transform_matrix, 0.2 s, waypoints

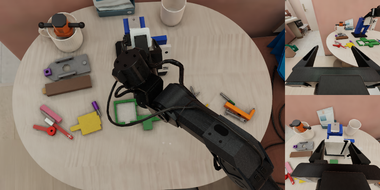R 484 15 188, 86 6 -51, 8 -100 1, 65. L 121 329 168, 100 1 -9, 1 -100 -1, 101. Camera 159 26 910, 26 -1 -97, -6 -100 0
right matrix: 0.509 0.076 0.857 0.484 0.046 -0.997 0.061 0.015 0.859 0.008 -0.511 0.188; gripper: 0.065
left matrix: 0.091 0.007 0.996 0.121 -0.014 -1.000 0.008 0.329 0.996 -0.015 -0.091 0.168; gripper: 0.101

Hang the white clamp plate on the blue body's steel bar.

right matrix: 0.497 0.074 0.864 0.491 0.034 -0.997 0.066 0.019 0.867 -0.004 -0.499 0.188; gripper: 0.024
